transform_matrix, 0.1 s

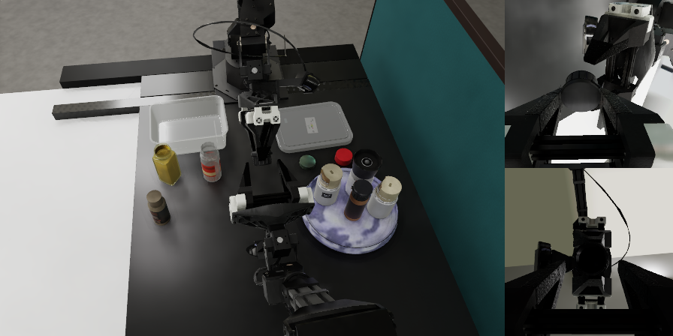R -21 -18 193, -4 99 13, -100 -5 6, 58. L -24 10 204, -1 -69 -72, 10 -72 69, 35. Camera -98 -466 815, 7 59 -81, 99 -12 0
right matrix: -0.067 -0.997 -0.042 -0.021 0.125 -0.050 0.991 -0.018 -0.990 0.061 0.128 0.193; gripper: 0.058
left matrix: 0.995 0.097 -0.010 -0.024 0.063 -0.718 -0.693 0.010 -0.075 0.689 -0.721 0.204; gripper: 0.035

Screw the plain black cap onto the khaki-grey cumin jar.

right matrix: -0.066 -0.997 -0.042 -0.020 0.125 -0.050 0.991 -0.055 -0.990 0.060 0.128 0.188; gripper: 0.059
left gripper: 0.000
